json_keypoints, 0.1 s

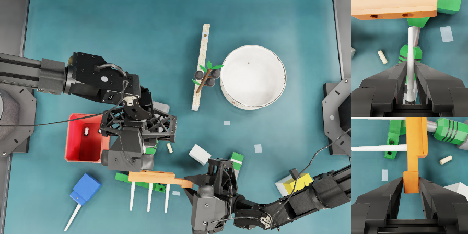R -167 -22 67, 27 70 -66, 96 -14 24, 18. L -74 79 97, -32 -2 -95, 9 99 -5, 5. Camera -158 7 791, 20 0 -98, 1 -100 0
{"right": {"points": [-198.6, -106.5, 145.9, -184.9, -19.6, 62.1, -148.6, -24.8, 71.2]}, "left": {"points": [-35.1, 81.4, 210.1, -72.8, 91.6, 95.9, -75.0, 66.6, 97.2]}}

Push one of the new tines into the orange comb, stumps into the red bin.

{"right": {"points": [-198.6, -106.4, 146.0, -178.4, -20.4, 64.0, -155.2, -23.7, 69.8]}, "left": {"points": [-39.4, 80.7, 209.2, -77.3, 88.1, 95.1, -79.0, 68.2, 96.1]}}
